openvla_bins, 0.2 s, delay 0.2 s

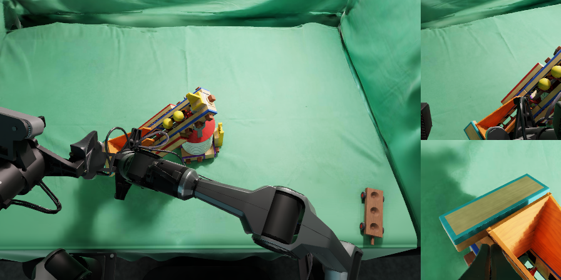R -219 55 770, -44 1 90, 21 -97 12, 0. L -243 -15 525, 23 -55 80, 96 26 -10, 90. Camera 851, 1 -38 -92

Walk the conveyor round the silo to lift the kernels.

128 127 129 128 128 128 0 128 128 128 128 128 128 231
